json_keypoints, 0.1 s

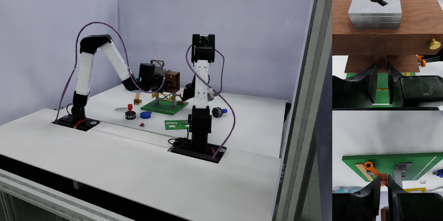R 393 -87 58, 0 27 -96, -100 4 1, 12. L 342 21 128, 100 -2 -8, -2 -100 0, 16. Camera -878 -591 513, 84 41 -36, 44 -90 0
{"right": {"points": [393.0, -119.3, 173.4, 408.7, -87.4, 57.7, 377.1, -86.1, 58.1]}, "left": {"points": [222.5, 23.9, 137.8, 341.7, 3.2, 128.2, 342.5, 39.1, 128.2]}}

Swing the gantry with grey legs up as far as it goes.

{"right": {"points": [392.6, -116.1, 172.8, 401.6, -84.2, 57.0, 381.7, -83.5, 57.4]}, "left": {"points": [222.6, 23.8, 138.1, 341.8, 5.6, 128.2, 342.5, 36.7, 128.3]}}
